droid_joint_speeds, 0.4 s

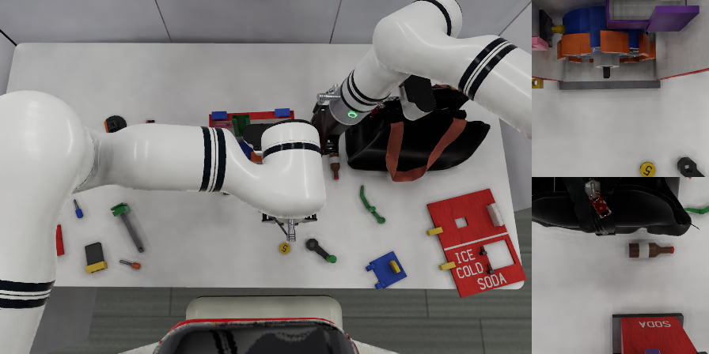R joints 79 77 -155 -57 -65 -68 -59, 394 -102 188, -2 23 -97, -100 -10 0, 27. L joints -103 -98 153 74 78 69 -268, 250 -49 181, -2 -4 -100, 1 -100 4, 19. Camera 147 -11 866, 25 0 -97, -1 -100 0

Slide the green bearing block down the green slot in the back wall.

[0.00, 0.00, 0.01, 0.01, 0.00, -0.01, 0.00, 0.54, 0.34, 0.17, -0.05, 0.20, 0.03, 0.16, -0.05, 0.67]
